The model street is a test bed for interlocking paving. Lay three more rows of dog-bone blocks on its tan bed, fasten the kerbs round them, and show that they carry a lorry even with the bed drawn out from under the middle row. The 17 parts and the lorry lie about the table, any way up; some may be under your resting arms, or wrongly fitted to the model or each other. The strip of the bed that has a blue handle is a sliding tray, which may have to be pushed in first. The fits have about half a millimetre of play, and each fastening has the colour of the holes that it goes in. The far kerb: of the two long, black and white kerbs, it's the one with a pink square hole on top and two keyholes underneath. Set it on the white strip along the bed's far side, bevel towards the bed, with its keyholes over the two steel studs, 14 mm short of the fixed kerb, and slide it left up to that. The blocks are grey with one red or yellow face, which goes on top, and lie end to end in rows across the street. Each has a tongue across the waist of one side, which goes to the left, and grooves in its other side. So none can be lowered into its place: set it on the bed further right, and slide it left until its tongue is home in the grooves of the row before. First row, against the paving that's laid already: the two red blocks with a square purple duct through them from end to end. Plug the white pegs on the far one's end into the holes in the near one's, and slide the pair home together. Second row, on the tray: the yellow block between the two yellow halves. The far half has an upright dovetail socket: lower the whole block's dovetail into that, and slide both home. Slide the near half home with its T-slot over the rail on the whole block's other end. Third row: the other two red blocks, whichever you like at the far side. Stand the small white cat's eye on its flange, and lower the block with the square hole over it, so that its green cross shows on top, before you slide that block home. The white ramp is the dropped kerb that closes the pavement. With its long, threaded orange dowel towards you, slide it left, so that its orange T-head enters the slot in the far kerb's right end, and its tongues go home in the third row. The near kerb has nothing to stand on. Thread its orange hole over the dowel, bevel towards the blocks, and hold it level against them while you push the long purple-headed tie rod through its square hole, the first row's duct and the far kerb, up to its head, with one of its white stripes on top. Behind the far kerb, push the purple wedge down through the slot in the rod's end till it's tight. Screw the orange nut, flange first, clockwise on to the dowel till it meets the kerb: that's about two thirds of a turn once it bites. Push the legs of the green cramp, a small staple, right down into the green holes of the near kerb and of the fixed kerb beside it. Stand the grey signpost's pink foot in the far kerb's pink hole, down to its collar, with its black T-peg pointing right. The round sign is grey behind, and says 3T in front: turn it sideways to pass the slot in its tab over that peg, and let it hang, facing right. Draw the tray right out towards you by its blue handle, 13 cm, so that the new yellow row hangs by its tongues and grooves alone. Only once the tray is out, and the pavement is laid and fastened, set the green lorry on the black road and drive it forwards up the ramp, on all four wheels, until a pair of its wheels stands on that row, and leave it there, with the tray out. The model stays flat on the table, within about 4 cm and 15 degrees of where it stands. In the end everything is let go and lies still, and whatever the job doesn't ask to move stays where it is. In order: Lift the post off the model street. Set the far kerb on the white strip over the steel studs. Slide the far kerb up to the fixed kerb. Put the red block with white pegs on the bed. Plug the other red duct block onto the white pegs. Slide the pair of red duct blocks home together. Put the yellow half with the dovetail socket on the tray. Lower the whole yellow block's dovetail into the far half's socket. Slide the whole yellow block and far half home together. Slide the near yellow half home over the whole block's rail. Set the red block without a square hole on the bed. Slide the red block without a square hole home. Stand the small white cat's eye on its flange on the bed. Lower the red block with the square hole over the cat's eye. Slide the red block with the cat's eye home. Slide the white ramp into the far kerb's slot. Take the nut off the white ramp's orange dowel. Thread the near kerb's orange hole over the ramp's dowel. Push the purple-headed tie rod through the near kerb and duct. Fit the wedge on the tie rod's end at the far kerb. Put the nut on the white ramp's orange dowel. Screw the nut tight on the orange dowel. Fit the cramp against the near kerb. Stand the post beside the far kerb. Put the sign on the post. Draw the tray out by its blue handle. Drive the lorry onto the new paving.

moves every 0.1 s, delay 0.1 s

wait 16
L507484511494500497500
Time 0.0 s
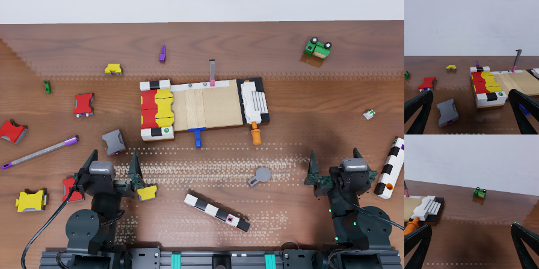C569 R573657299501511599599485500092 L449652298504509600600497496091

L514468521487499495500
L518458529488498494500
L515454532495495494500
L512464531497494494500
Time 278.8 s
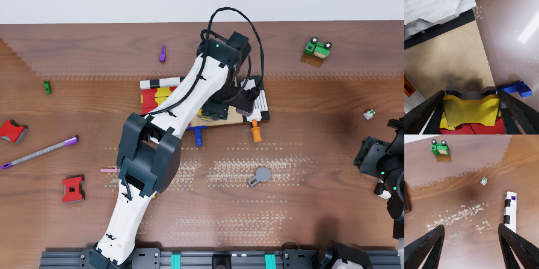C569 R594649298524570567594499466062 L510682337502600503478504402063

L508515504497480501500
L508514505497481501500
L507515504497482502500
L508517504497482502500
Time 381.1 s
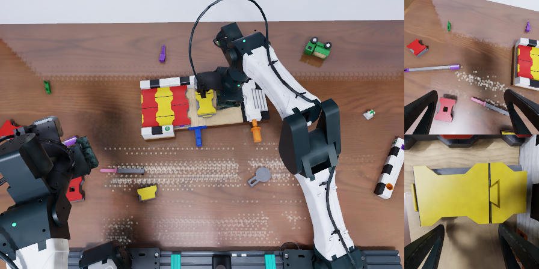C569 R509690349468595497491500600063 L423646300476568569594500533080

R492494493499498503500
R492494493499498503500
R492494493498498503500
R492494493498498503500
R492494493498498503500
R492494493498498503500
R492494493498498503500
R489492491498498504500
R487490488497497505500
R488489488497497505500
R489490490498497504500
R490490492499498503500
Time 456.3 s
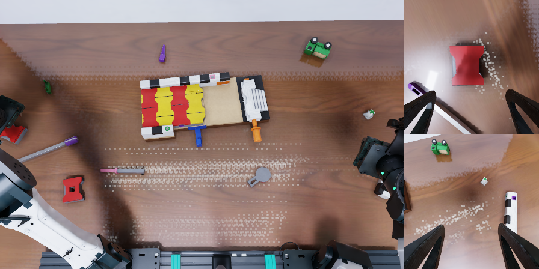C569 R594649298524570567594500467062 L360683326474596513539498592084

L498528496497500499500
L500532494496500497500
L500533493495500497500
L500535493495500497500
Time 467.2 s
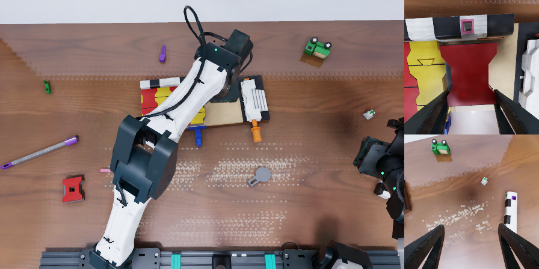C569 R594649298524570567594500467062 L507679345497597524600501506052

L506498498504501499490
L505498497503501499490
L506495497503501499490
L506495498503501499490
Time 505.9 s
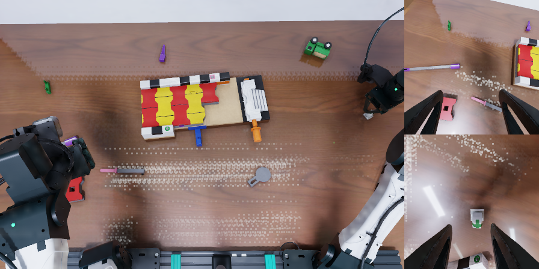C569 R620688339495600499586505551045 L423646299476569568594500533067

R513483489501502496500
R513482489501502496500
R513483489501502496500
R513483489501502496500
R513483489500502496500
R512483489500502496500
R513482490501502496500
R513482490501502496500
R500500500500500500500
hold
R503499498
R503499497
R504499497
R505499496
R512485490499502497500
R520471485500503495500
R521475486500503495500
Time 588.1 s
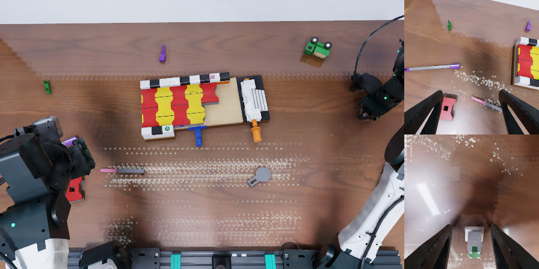C569 R620698339498600499583502555046 L423646299476569568594500533068

R490513503498499503500
R490513503499499503500
R490513503499499503500
R490513502498499504500
R490513501498499504500
R490513503499499503500
R490513503499499503500
R490513502498499504500
R490513501498499504500
R490513503499499503500
R490513503499499503500
R490513502498499504500
R490513501498499504500
R490513503499499503500
R490513503499499503500
R490513502498499503500
R490513501498499504500
R490513503499499503500
R490513503499499503500
R490513502498499503500
R490513501498499504500
R490513503499499503500
R490513503499499503500
R490513502498499504500
R490513501498499504500
R490513503499499503500
R490513503499499503500
R490513502498499503500
R490513501498499504500
R490513503499499503500
R490513503499499503500
R490513502498499504500
R490513501498499504500
R490513503499499503500
R490513503499499503500
R490513502498499503500
R490513502498499504500
R490513503499499503500
R490513503499499503500
R490513502498499503500
R490513501498499504500
R490513503499499503500
R490513503499499503500
R490513502498499503500
R490513501498499504500
R490513503499499503500
R490513503499499503500
R490513502498499504500
R490513501498499504500
R490513503499499503500
R490513503499499503500
R490513502498499503500
R490513502498499504500
R490513503499499503500
R490513503499499503500
R490513502499499503500
R490513501498499504500
R490513501498499504500
R490513502499499503500
R490513503499499503500
R490513502498499504500
R490504501498499504500
R491494502498499503500
R492485502499500503500
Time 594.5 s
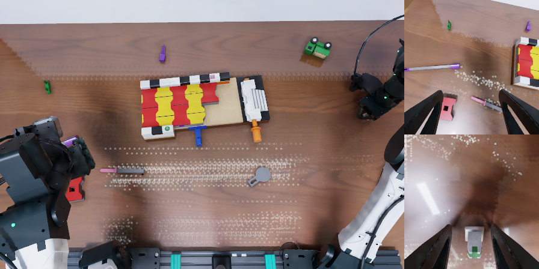C569 R620698338498600498583503555046 L423646299476569568594500533068

R495477507
R498469513504500501500
R501461518507500500500
R502459519508500499500
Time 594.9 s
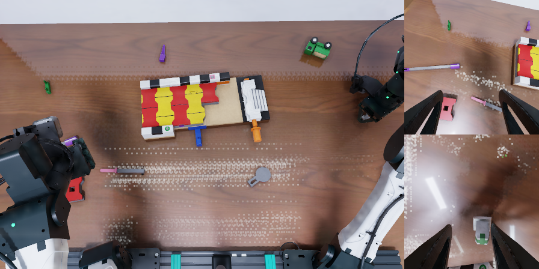C569 R618694334494599490583510555046 L423646299476569568594500533068

R502460517508500499500
R501469516508500499500
R501478516508500499500
R500483514507500500500
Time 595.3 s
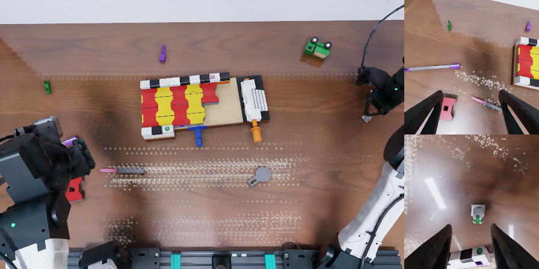C569 R619687336495599491583509555046 L423646299476569568594500533068

R500483514507500500500
R500484514507500500500
R499486513507499500500
R498487513507499500500
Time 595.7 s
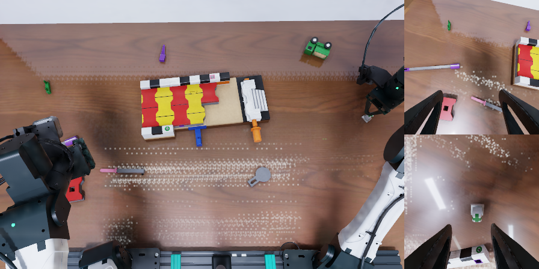C569 R619686336495600492583509555046 L423646299476569568594500533068

R498487513506499500500
R498487512506499500500
R499487513507500500500
R499487513507500500500
R499487513507500500500
R499487512506500500500
R499487512506500500500
R499487512506500500500
R499488511506500500500
R499489511506500500500
R499489510506500500500
R498489509505500500500
R498489509505500500500
R498489509505500500500
R498489509505500500500
R499489509505500500500
R499489509505500500500
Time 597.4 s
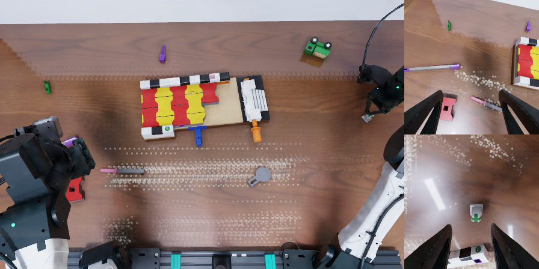C569 R619685337495600492583508555046 L423646299476569568594500533068

R499489508505500500500
R499490507504500500500
R499490507504500500500
R500490507504500500500
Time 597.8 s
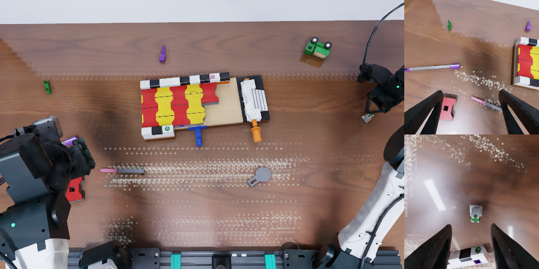C569 R619685337495600493583508555046 L423646299476569568594500533068

R500491506504500500500
R500492506503500499500
R499492505503500499500
R500492505503500499500
R500492505503500499500
R500492505503499499500
R500492505503499499500
R500492505503500499500
R500492505503500499500
R500492505503500499500
R500492505503500499500
R500492505503500499500
R500492505503499500500
R500492505
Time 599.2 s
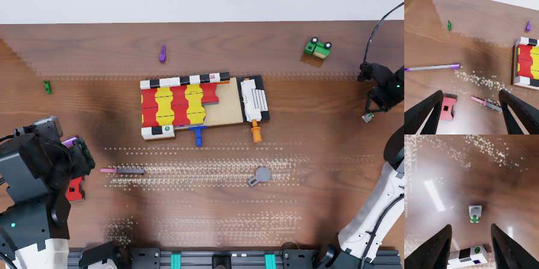C569 R619685338495600494583508555046 L423646299476569568594500533068

R499494503
R499496501
R499496501
R499496501
R499496501
R499496501
R499496501
R499497501
R500499500500500500500
R500500500
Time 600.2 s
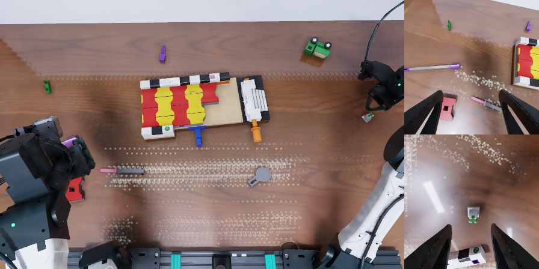C569 R619684339495600496583507555046 L423646299476569568594500533068

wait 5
R503500498500500498500
R506500496501501497500
R508500494501501497500
R509500489500501496500
R510498488500501495500
R511496487500502495500
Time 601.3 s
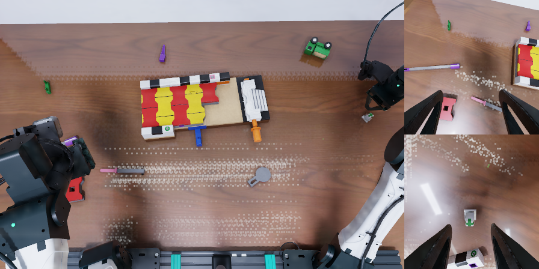C569 R619685340496600499583504555046 L423646299476569568594500533068

R510496488499501496500
R508497489498501497500
R506499490498501498500
R506499491498501498500
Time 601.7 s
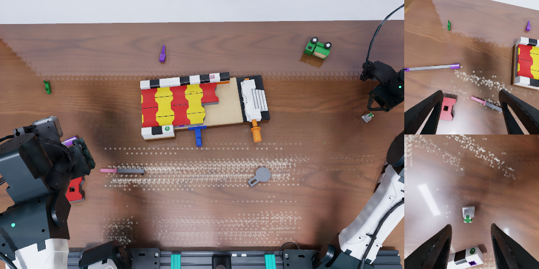C569 R621684339498600500584502554046 L423646299476569568594500533068

R506499491498501498500
R506499491
R506499491498501498500
R506499491
R505499492
R503498495
R501499498
hold
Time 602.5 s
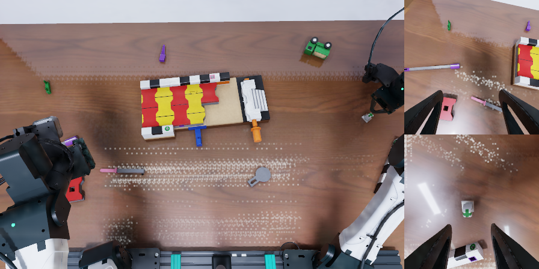C569 R622684337499600499584501553046 L423646299476569568594500533068

hold
hold
R498510497500499500500
R497518495
R496521494500498500500
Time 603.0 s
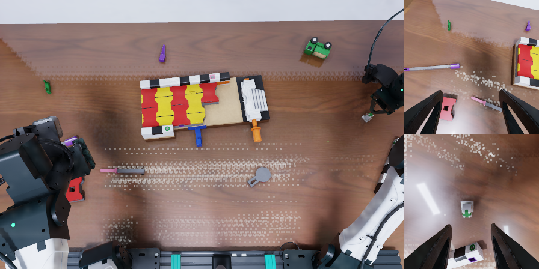C569 R622685337500600500584500554046 L423646299476569568594500533068

R497519496
R498514498
R499511499
R499509499
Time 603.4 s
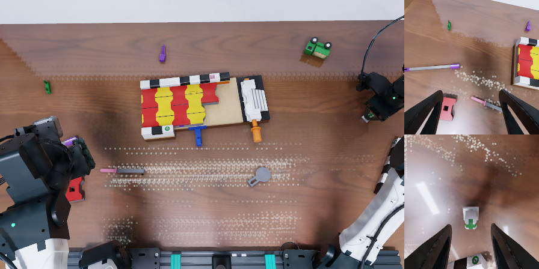C569 R621692335500600499584501555046 L423646299476569568594500533068

R499508500
R500508501
R500509501
R499510500
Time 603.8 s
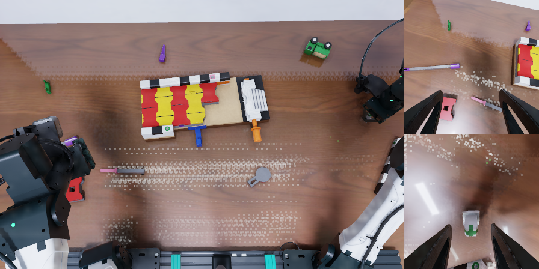C569 R621694335500600500584500555046 L423646299476569568594500533068

R499508500
R499506500
R499505500
R499505500
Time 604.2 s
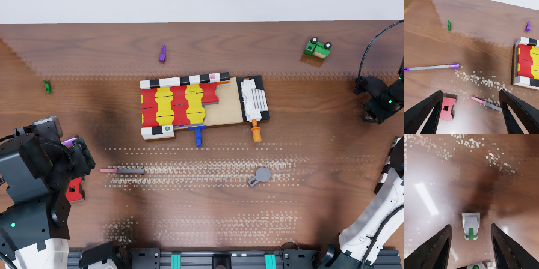C569 R621695335500600500584500555046 L423646299476569568594500533068

R499505500
R499505499
R499505499
R499505499
R499504500
R499504500
R499504500
R499504500
R499504500
R499504500
R500504499
R500504499
R500504500
R499504499
R499504499
R500504499
R500504499
R499504499
R499504499
R499504499
R499504499
R499504499
R500504499
R500504499
R500504499
R499503499
R499504499
R500503499
R500503499
R500503499
R499503499
R499503499
R499502500
hold
R500502499499500500460
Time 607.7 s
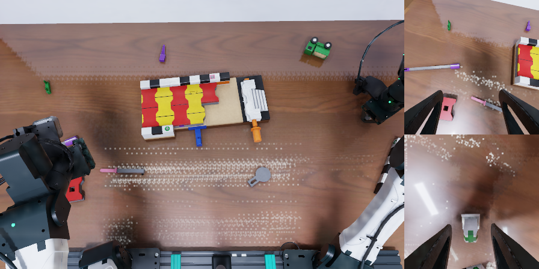C569 R621696335500600500584500555046 L423646299476569568594500533068

R500501499499500500460
R500501499499500500477
R500501500500500500488
R501500500500500500488
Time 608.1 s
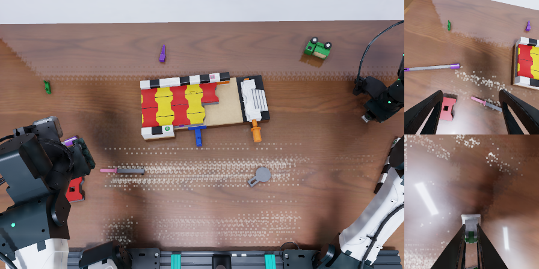C569 R621696335500600500584500555013 L423646299476569568594500533068

R500501499500500500488
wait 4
R500483499
R500466499
R487454509501502499490
R478446527507503497490
R468451532509505496490
R461458532510506497490
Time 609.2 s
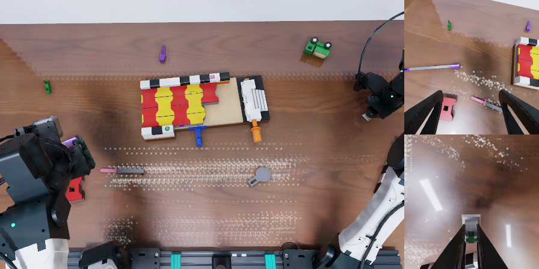C569 R617689335499600495584504555013 L423646299476569568594500533068

R462461528509508497490
R464459525510510498490
R463457525511510498490
R462457522511510498490
